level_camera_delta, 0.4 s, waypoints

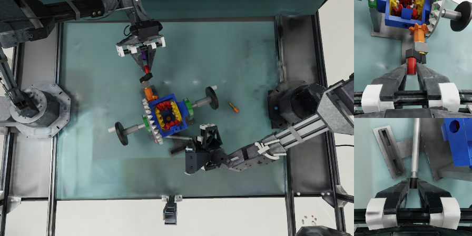R 80 761 46, -44 83 35, -3 -40 92, 13. L -94 685 283, 16 61 -78, -89 -25 -37, 13. Camera 797, 2 99 16, 100 -2 0

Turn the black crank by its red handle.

R497498490499494498487 L500500500500500500495
